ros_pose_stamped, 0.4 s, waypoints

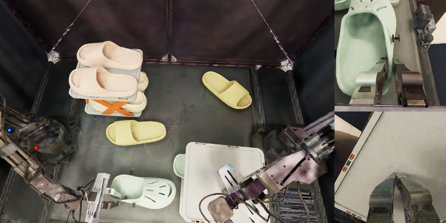R -198 -201 185, -13 17 -98, 81 58 -1, 0. L -225 135 68, -6 -70 -72, -100 8 1, 6. Camera -218 -23 850, 40 2 -91, 4 -100 0
right_pose: {position: {x: -0.1982, y: -0.2013, z: 0.1846}, orientation: {x: -0.456, y: -0.884, z: -0.047, w: 0.098}}
right_gripper: {position: 0.0000}
left_pose: {position: {x: -0.2249, y: 0.1351, z: 0.0677}, orientation: {x: 0.631, y: -0.678, z: 0.251, w: 0.281}}
left_gripper: {position: 0.0059}

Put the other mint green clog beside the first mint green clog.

right_pose: {position: {x: -0.1979, y: -0.2009, z: 0.1774}, orientation: {x: -0.457, y: -0.884, z: -0.042, w: 0.089}}
right_gripper: {position: 0.0006}
left_pose: {position: {x: -0.2283, y: 0.0614, z: 0.0622}, orientation: {x: 0.631, y: -0.678, z: 0.252, w: 0.280}}
left_gripper: {position: 0.0000}
